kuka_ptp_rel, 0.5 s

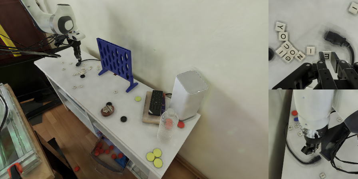R joints 24 47 5 -111 -5 158 66, 511 310 61, 0 3 -100, 54 84 3, 17. Camera 186 -575 569, 50 52 -69, 70 -71 -3

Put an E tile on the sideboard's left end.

PTP_REL {A1 3.72, A2 1.29, A3 1.75, A4 3.10, A5 -3.47, A6 -2.35, A7 -4.94}
GRIP(0.2)
